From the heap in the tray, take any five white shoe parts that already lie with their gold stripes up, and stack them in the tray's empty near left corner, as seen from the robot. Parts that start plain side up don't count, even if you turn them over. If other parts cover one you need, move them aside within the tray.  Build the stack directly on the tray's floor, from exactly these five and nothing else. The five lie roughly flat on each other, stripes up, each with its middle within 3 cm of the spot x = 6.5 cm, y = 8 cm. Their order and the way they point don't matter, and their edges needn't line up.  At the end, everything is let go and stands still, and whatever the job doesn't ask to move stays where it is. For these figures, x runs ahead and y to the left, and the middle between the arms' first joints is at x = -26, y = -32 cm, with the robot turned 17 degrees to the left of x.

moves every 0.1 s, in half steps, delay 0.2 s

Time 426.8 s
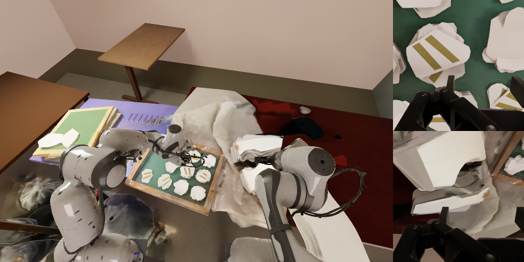C551 R575674346501587550400497506089e552633196 L470758393501600502414500550077e416623315

L567498525494508502500
L558500524494508502500
L552498523495508504500
L547498520495508504500
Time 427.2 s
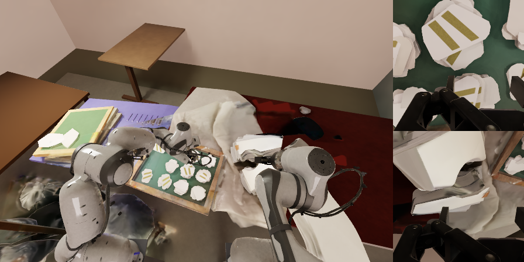C551 R575674346501587550400497506089e552633196 L481759397501600502417500556077e419627319

L542496518495506504500
L533494514494504502500
L526496514494504502500
L522496511494504502500
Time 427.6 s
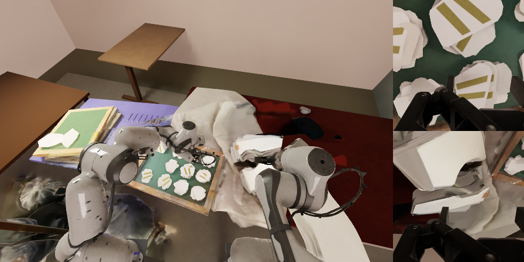C551 R575674346501587550400497506089e552633196 L488760399501600502419499559077e422631322

L519498509495504504500
L519500507495504504500
L521498507495504504500
L514496507495502504500
